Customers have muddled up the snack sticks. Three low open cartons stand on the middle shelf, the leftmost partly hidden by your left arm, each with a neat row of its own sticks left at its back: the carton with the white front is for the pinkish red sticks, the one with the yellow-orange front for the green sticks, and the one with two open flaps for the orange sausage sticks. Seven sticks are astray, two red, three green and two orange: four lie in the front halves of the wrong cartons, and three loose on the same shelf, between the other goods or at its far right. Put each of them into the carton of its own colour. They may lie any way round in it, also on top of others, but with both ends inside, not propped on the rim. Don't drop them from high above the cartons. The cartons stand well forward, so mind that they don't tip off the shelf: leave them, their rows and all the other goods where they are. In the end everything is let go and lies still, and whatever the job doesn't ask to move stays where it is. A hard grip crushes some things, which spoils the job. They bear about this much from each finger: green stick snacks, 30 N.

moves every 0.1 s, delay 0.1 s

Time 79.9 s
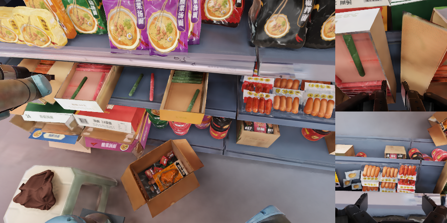C557 R601583308507587549401500515087 L354651400519575563404501528027

L552527490488498504500
L537533494486498504500
L517531498487499504500
L508526499489500503500
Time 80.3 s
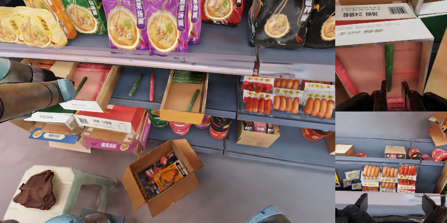C557 R601583308507587549401500515087 L372661396513585551403500525027

L500512501495500501500
L501504501
hold
hold
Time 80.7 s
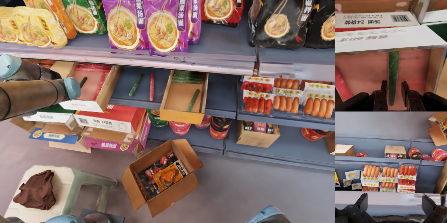C557 R601583308507587549401500515087 L373666396512588546403500524027

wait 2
L500505500498501501500
L500512500495501502500
L500516500493500502500
L500515500494500502500
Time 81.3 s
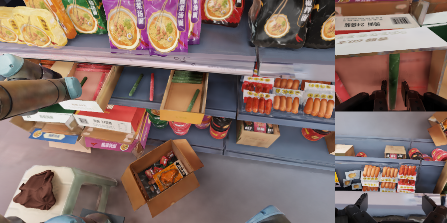C557 R601583308507587549401500515087 L373668396511590542403500525027

L500511499496500501500
L500509499497500501500
L500506500
L500505501498500501500
